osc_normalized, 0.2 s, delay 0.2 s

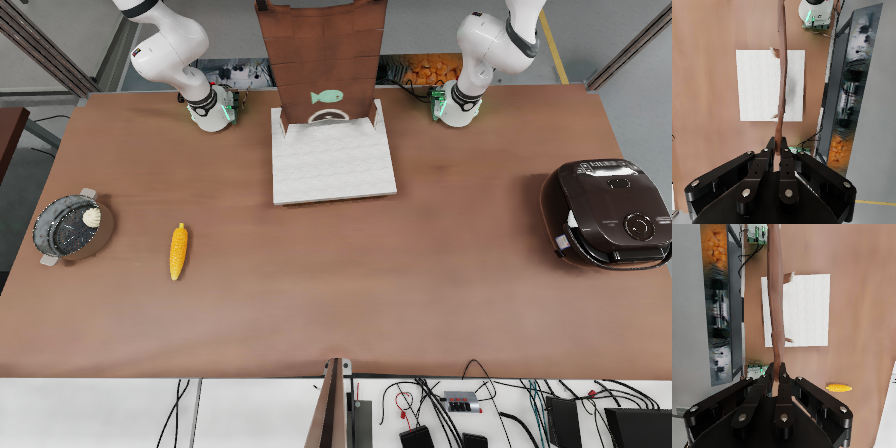R 130 -159 584, 0 0 -100, 100 8 0, 12. L 105 118 586, 0 -1 -100, -100 -10 0, 12. Camera 853 20 1052, -33 -1 -94, 0 100 -1

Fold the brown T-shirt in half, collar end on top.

[-0.153, -0.006, 0.004, 0.003, 0.009, -0.182, 1.00, -0.146, -0.033, 0.005, 0.001, 0.000, 0.183, 1.00]
